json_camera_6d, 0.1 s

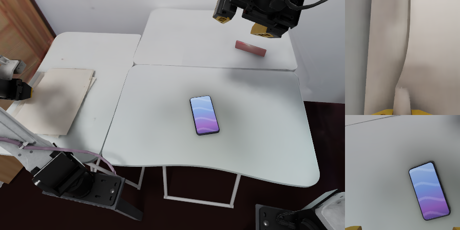R 120 -164 363, -12 2 99, 95 30 11, 52. L -510 -78 724, 18 7 98, 98 7 -18, 9. Camera 554, -8 -53 -84
{"right": {"position": [0.120, -0.164, 0.363], "rotation": [0.293, -0.954, 0.058, 0.948, 0.298, 0.110], "gripper": 0.052}, "left": {"position": [-0.510, -0.078, 0.724], "rotation": [0.083, -0.995, 0.051, 0.981, 0.072, -0.180], "gripper": 0.009}}

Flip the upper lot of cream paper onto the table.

{"right": {"position": [0.120, -0.164, 0.364], "rotation": [0.293, -0.954, 0.058, 0.948, 0.298, 0.110], "gripper": 0.051}, "left": {"position": [-0.511, -0.111, 0.675], "rotation": [0.122, -0.992, 0.041, 0.986, 0.116, -0.124], "gripper": 0.000}}
